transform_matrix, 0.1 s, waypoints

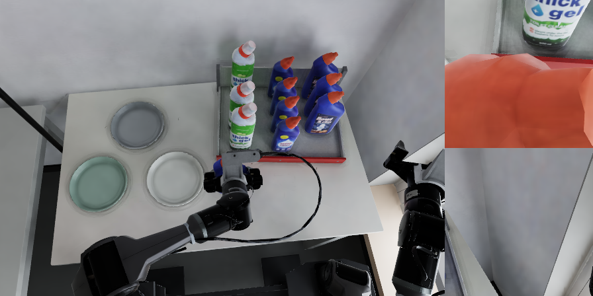R 229 -431 345, 76 -46 -46, -52 -86 0, 93. L 281 -32 170, 63 -1 -78, 0 -100 2, 89. Camera 18 12 974, 39 -3 -92, -8 -100 0
right matrix: 0.397 -0.516 0.759 0.229 -0.241 -0.857 -0.456 -0.431 0.886 -0.002 -0.464 0.345; gripper: 0.093
left matrix: 0.778 0.001 0.628 0.281 0.011 -1.000 -0.012 -0.032 0.628 0.016 -0.778 0.170; gripper: 0.089

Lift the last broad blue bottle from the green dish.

right matrix: 0.394 -0.515 0.761 0.230 -0.243 -0.857 -0.455 -0.431 0.887 -0.006 -0.463 0.345; gripper: 0.094
left matrix: 0.762 -0.005 0.647 0.284 0.002 -1.000 -0.011 -0.030 0.647 0.010 -0.762 0.156; gripper: 0.065
